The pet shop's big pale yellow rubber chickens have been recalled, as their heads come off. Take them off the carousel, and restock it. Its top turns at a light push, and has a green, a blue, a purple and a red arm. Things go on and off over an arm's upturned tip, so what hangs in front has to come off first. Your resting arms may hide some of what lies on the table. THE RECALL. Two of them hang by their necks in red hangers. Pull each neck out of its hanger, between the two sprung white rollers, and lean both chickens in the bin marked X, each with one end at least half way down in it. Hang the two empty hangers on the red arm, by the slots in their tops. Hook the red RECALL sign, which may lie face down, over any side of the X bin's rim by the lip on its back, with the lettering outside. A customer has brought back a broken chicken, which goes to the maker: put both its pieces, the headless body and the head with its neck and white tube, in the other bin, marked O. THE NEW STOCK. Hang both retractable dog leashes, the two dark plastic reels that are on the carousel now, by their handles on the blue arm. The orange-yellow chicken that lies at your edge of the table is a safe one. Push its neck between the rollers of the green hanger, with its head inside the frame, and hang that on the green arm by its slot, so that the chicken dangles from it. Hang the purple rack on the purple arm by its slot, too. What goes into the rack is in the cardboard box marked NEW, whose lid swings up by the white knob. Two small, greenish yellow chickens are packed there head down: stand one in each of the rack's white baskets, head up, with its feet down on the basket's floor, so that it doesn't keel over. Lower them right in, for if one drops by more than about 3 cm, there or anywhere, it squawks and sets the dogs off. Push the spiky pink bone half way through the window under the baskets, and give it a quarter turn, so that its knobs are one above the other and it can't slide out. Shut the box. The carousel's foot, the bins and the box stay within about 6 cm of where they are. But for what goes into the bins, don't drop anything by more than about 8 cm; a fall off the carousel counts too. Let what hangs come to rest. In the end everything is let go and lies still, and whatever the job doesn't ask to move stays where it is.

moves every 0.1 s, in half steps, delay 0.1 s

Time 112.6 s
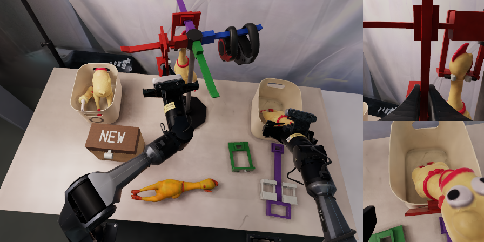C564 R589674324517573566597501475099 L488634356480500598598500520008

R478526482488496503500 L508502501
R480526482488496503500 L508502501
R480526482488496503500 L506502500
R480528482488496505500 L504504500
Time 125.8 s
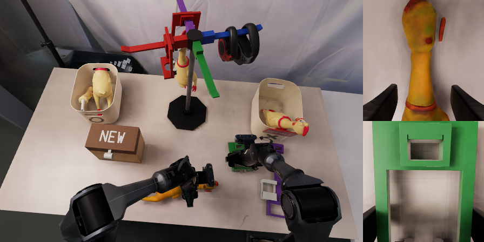C564 R565726308499599512600500504088 L510716282515599502508501400059

L500534504
L502528502
L504524502
L504522502
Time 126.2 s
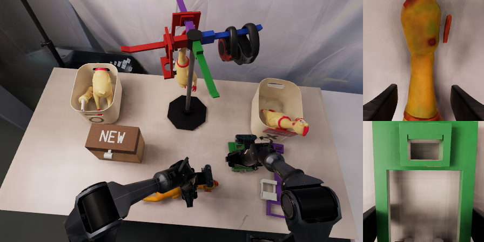C564 R565726308499599512600500504088 L510721282516599502509501400059

L502522502
L502522500
L502522500
L502518500
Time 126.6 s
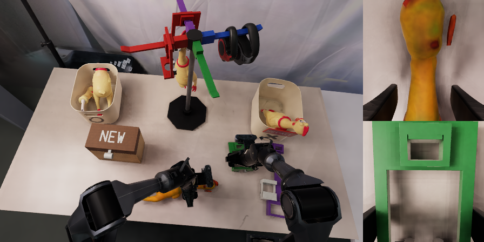C564 R565726308499599512600500504088 L510724282516599502509501400059

L502512500
L500508500
L500506500
L500504500
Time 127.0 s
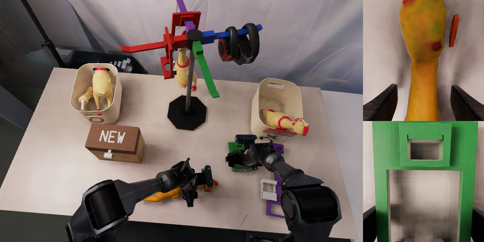C564 R565726308499599512600500504088 L510725282516599502509501400059

L500504500
hold
hold
hold
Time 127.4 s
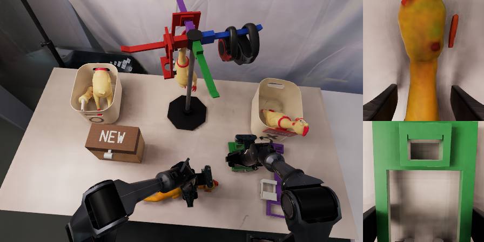C564 R565726308499599512600500504088 L511725282517599502509501400059

hold
hold
L500500500500500500460
L500500500500500500460
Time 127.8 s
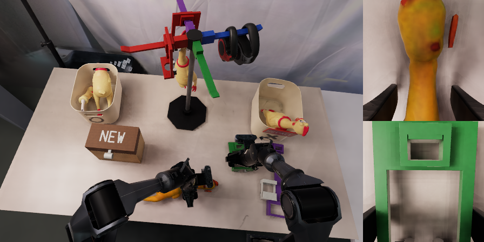C564 R565726308499599512600500504088 L511725282517599502509501400045

L500500500500500500460
L500500500500500500472
L500500500500500500473
L500500500500500500473
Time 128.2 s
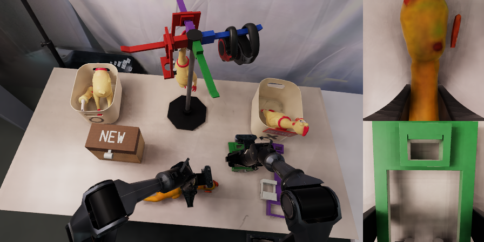C564 R565726308499599512600500504088 L511725282517599502509501400027

L500500500500500500473
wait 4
R500472498 L500474500
R500446498 L498448500
R498408498508498497490 L496408498502498498490
R494378504516496497490 L494376500505498494490
R491376507530494494490 L484374503515494485490
R491386507540492493490 L476384506522490476490
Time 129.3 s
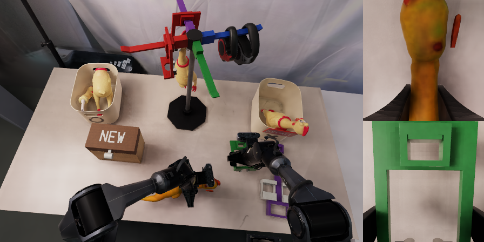C564 R564711306500599516600499505088 L510710281520598504509502400027

R488406503546490492490 L470408506526486470490
R488422499546490494490 L473424508527484468490
R486426503550490498490 L481434514529484464490
R484426505550490500490 L489434517529486462490
